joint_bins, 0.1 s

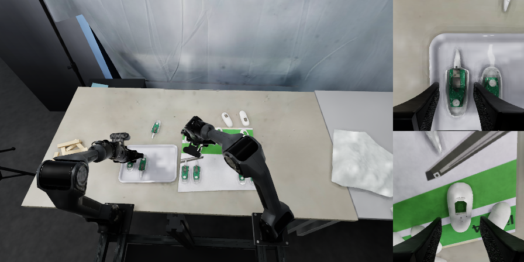R joints 43 127 -89 -13 50 -110, 367 -25 41, 27 -6 -96, 33 94 3, 52. L joints -3 90 -30 1 20 -4, 267 292 42, 30 0 -95, 2 -100 0, 48. Camera -164 -47 931, 55 4 -83, 5 -100 -1

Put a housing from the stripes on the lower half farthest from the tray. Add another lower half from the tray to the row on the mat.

128 129 127 128 129 128 134 128 128 128 128 128 128 126
